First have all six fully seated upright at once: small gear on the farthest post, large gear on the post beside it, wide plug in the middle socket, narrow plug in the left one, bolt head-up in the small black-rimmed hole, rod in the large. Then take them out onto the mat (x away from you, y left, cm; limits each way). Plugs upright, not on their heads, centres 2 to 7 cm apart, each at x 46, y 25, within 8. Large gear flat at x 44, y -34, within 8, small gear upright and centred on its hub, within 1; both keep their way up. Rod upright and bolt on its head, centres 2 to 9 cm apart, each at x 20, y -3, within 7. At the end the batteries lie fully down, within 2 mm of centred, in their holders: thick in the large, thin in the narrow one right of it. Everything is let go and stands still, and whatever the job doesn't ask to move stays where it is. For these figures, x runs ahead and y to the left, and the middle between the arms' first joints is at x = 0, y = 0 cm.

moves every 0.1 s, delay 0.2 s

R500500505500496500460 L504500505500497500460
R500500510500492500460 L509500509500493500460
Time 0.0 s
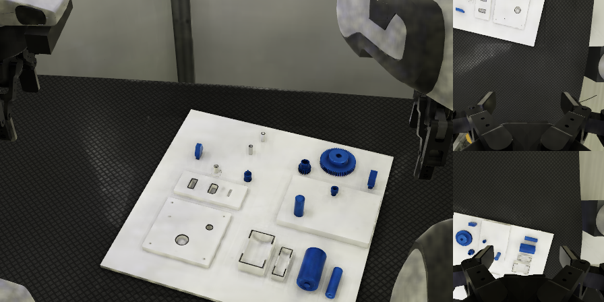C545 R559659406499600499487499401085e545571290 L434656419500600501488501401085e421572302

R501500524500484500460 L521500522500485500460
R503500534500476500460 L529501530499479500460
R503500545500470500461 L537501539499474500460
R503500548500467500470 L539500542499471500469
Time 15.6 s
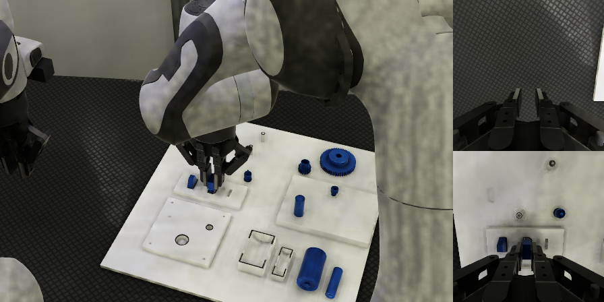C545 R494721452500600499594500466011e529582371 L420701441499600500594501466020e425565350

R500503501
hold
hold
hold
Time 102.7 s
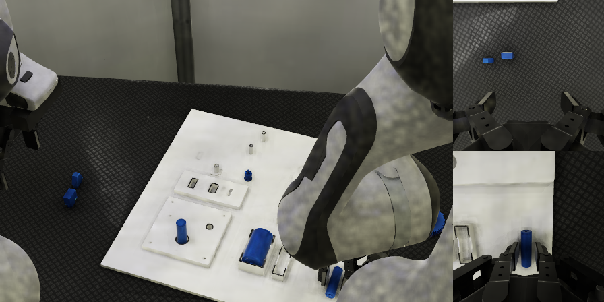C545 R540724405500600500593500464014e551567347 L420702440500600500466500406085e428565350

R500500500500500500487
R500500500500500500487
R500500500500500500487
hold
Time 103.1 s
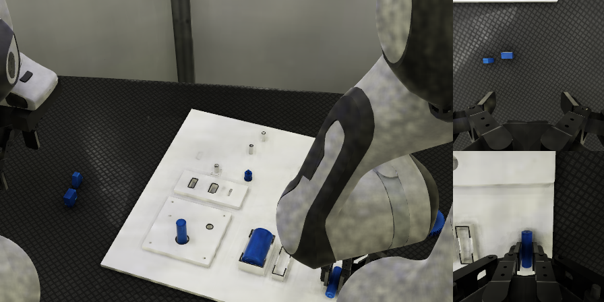C545 R540724405500600500593500464014e550567346 L420702440500600500466500406085e428565350

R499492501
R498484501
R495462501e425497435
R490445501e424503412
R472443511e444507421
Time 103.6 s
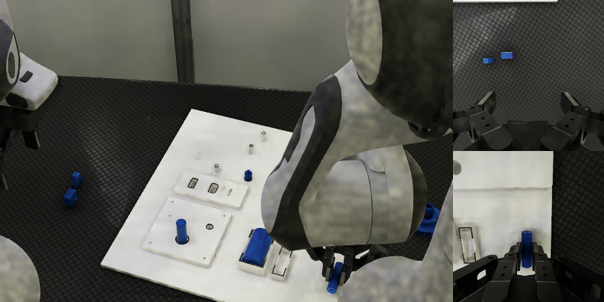C545 R540720405502600499593498464014e540567337 L420702440500600500466500406085e428565350

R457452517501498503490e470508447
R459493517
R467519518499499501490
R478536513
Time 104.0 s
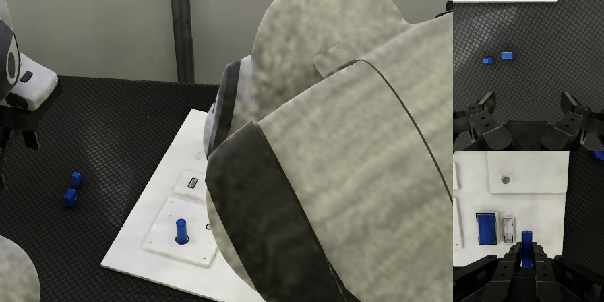C545 R527702410501600500594499465014e526568321 L420702440500600500466500406085e428565350

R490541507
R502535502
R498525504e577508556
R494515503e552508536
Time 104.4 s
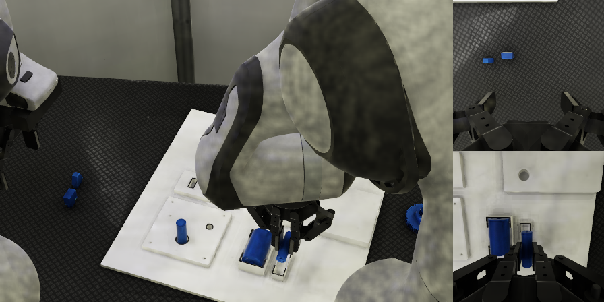C545 R522716413501600498594498466014e539567340 L420702440500600500466500406085e428565350

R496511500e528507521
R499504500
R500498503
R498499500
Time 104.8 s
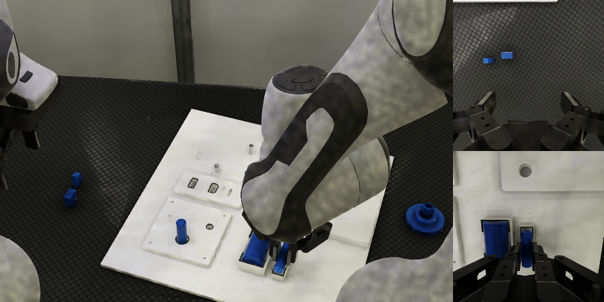C545 R521720414500600500594500466014e554568351 L420702440500600500466500406085e428565350

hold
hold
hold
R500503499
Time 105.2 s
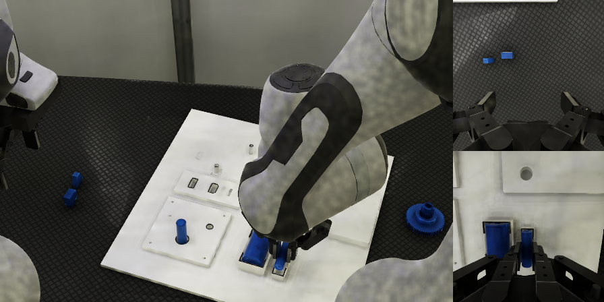C545 R521720414500600500594500466014e553568351 L420702440500600500466500406085e428565350

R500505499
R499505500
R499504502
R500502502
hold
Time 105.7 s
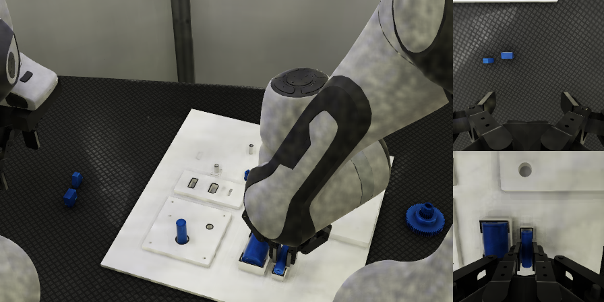C545 R521721414500600500594500466014e555569353 L420702440500600500466500406085e428565350

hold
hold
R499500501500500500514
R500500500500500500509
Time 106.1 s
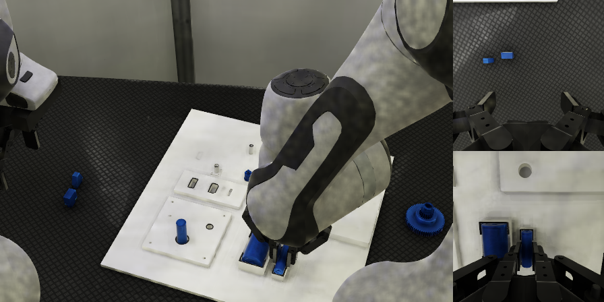C545 R521722414500600500594500466014e555569353 L420702440500600500466500406085e428565350

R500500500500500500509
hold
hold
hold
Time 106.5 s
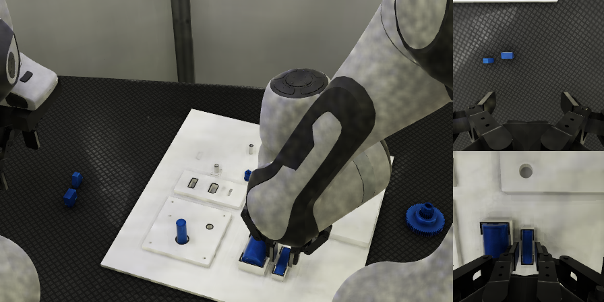C545 R521722414500600500594500466022e555569353 L420702440500600500466500406085e428565350

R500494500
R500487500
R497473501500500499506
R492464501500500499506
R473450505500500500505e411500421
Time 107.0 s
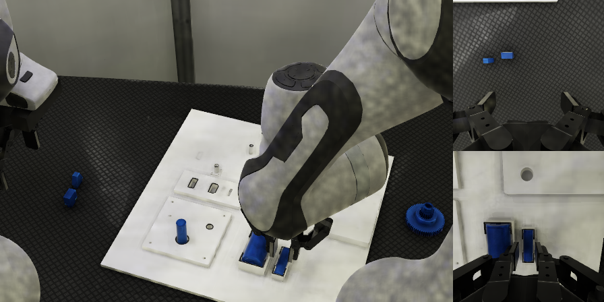C545 R521717415500600500594500466024e547568345 L420702440500600500466500406085e428565350

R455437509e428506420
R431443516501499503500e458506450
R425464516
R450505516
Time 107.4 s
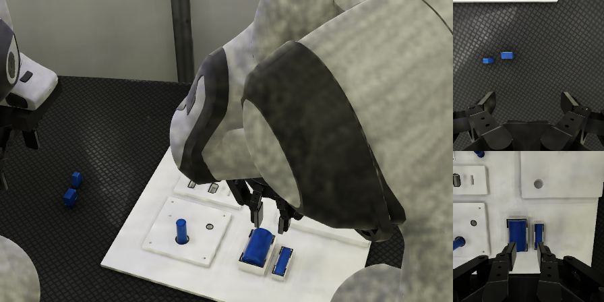C545 R504696418501600502594500467029e528567331 L420702440500600500466500406085e428565350

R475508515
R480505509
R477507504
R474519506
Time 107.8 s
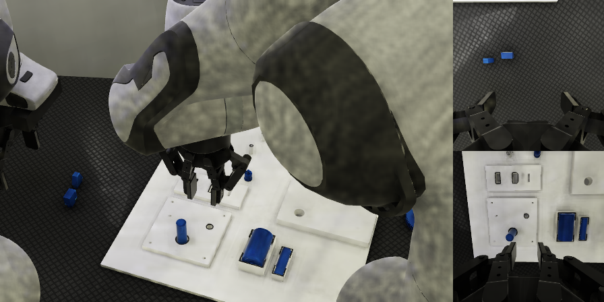C545 R490698423500600500594500466029e526568335 L420702440500600500466500406085e428565350

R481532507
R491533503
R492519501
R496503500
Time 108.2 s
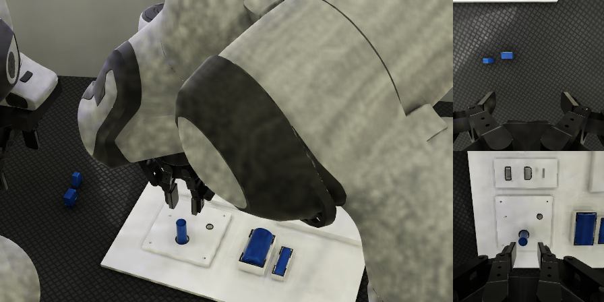C545 R483709425502600500594498466029e515572337 L420702440500600500466500406085e428565350

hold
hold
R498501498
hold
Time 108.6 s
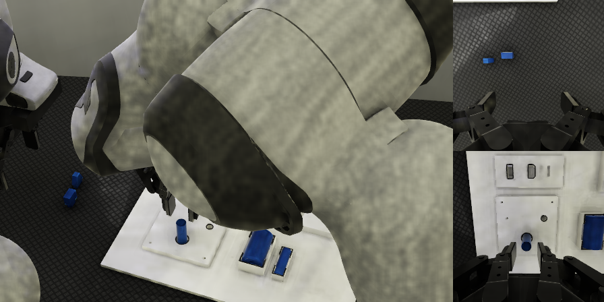C545 R482709426501600500594499466029e511574338 L420702440500600500466500406085e428565350

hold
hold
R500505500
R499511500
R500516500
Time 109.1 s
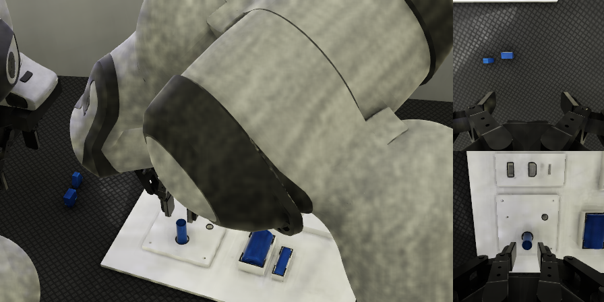C545 R482710425500600500594500466029e510575338 L420702440500600500466500406085e428565350

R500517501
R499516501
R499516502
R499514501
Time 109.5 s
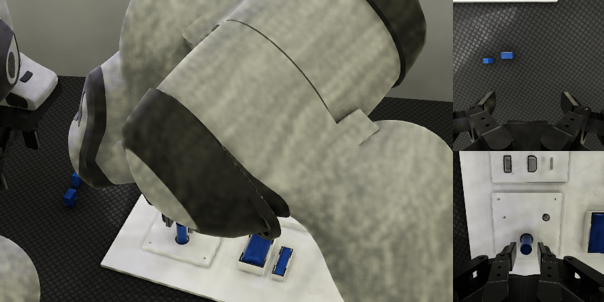C545 R482716425500600500594500466029e506578340 L420702440500600500466500406085e428565350

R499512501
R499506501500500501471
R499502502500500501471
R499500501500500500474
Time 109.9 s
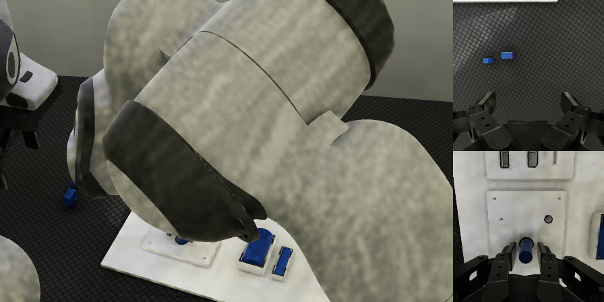C545 R482721425500600500594500466026e503580341 L420702440500600500466500406085e428565350

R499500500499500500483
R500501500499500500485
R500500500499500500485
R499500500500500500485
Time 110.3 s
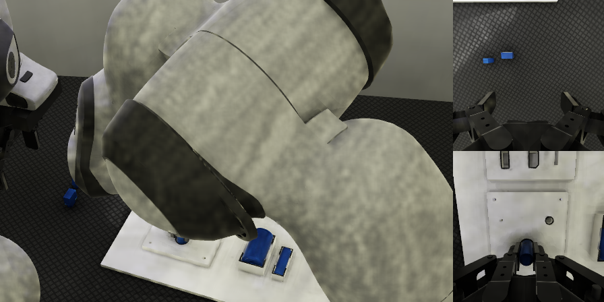C545 R482721425500600500594500466015e503580342 L420702440500600500466500406085e428565350

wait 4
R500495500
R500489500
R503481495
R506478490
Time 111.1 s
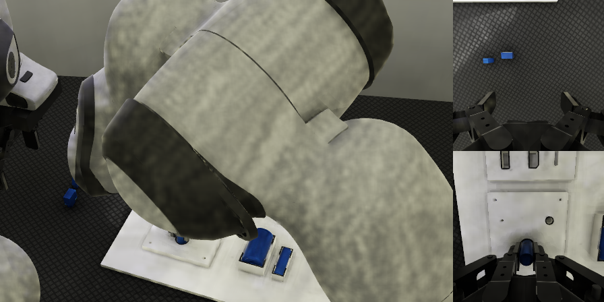C545 R482719425500600500594500466015e505579341 L420702440500600500466500406085e428565350

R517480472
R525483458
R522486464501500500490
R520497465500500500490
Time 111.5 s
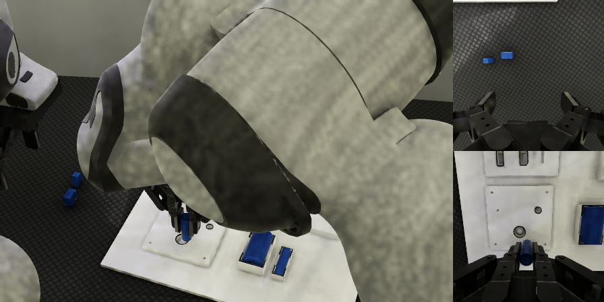C545 R487711416500600500594500466015e516572337 L420702440500600500466500406085e428565350

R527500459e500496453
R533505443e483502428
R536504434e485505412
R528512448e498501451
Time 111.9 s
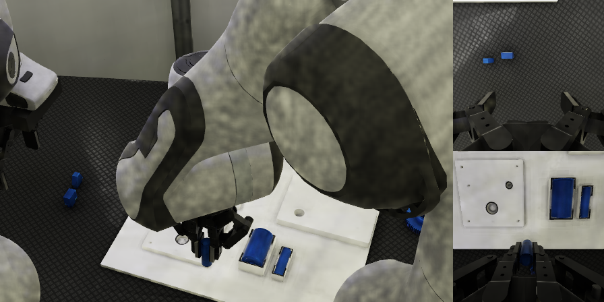C545 R495712403501600498594499466015e529567330 L420702440500600500466500406085e428565350

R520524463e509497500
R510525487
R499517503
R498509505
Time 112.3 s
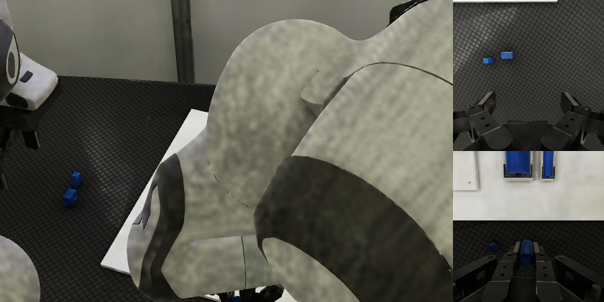C545 R503719387500600500594500466015e527567320 L420702440500600500466500406085e428565350

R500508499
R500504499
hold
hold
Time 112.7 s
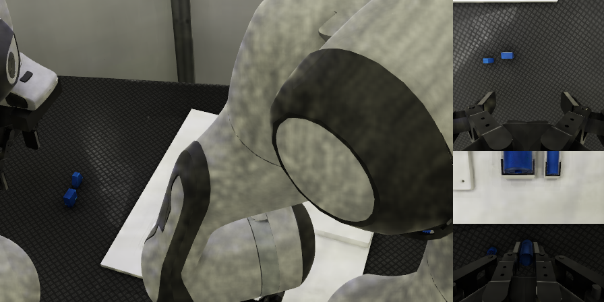C545 R503722388500600500594500465015e530566331 L420702440500600500466500406085e428565350

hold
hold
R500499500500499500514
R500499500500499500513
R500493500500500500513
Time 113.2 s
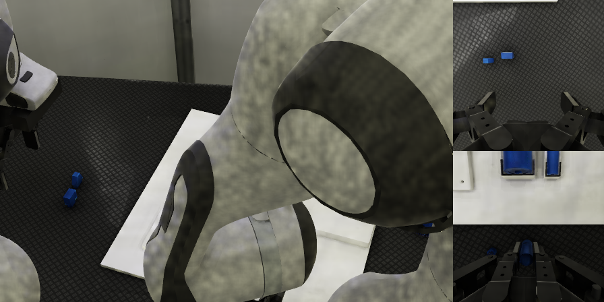C545 R503722388500600500594500466015e530566330 L420702440500600500466500406085e428565350

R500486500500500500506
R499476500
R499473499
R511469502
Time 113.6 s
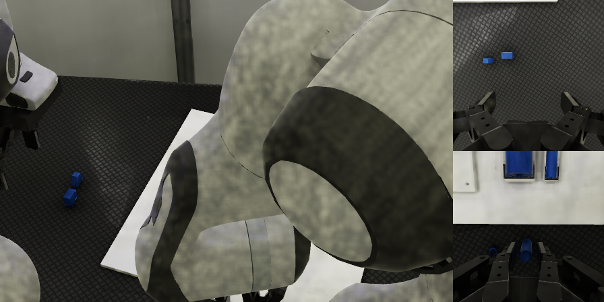C545 R503717388500600501594500466028e528567319 L420702440500600500466500406085e428565350

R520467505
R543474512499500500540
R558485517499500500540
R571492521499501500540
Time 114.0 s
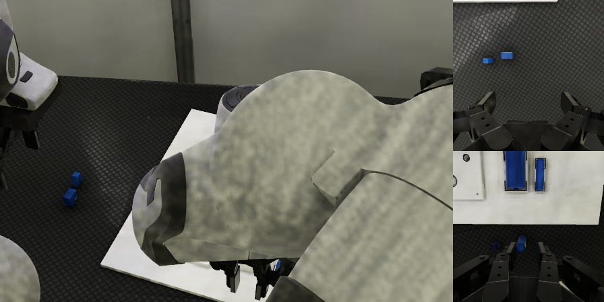C545 R510704391500600501594501467031e526571301 L420702440500600500466500406085e428565350

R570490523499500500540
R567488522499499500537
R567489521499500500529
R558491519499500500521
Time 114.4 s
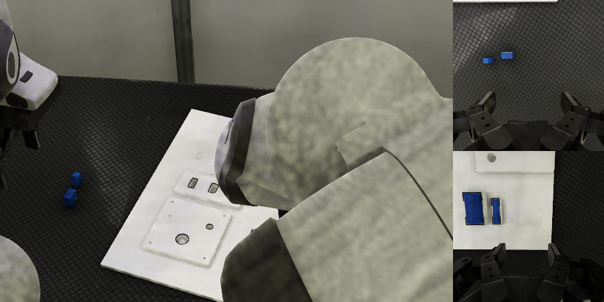C545 R539700399500600501594500466064e525570304 L420702440500600500466500406085e428565350

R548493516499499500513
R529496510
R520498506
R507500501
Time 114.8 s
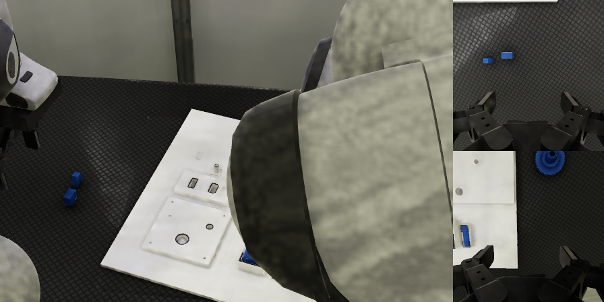C545 R560696406499600500594501466085e527568313 L420702440500600500466500406085e428565350

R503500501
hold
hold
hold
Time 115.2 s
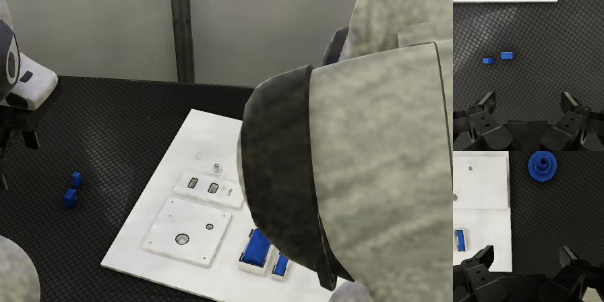C545 R561696407499600500594501466085e528567315 L420702440500600500466500406085e428565350

hold
hold
hold
hold
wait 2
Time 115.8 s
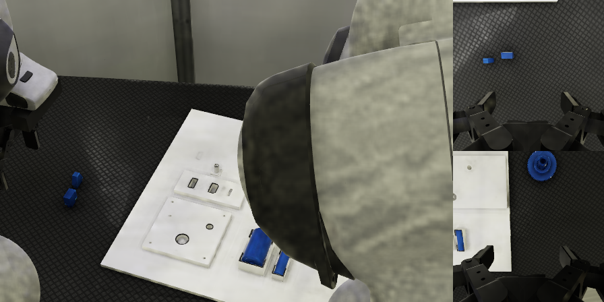C545 R562696407499600500594500466085e528567315 L420702440500600500466500406085e428565350

hold
hold
hold
hold
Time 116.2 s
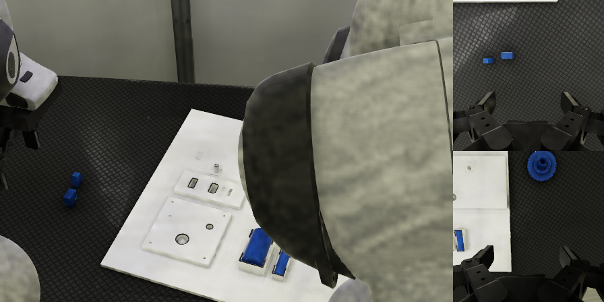C545 R562696407499600500594500466085e528567316 L420702440500600500466500406085e428565350

hold
hold
hold
hold
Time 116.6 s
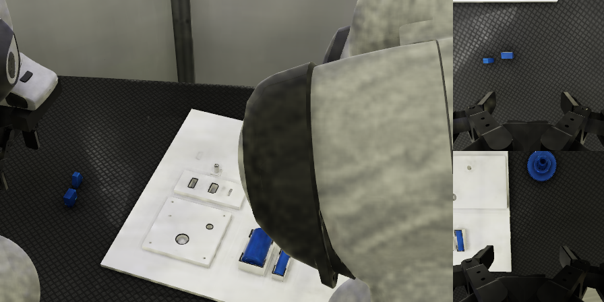C545 R562696407499600500594500466085e528567316 L420702440500600500466500406085e428565350

done
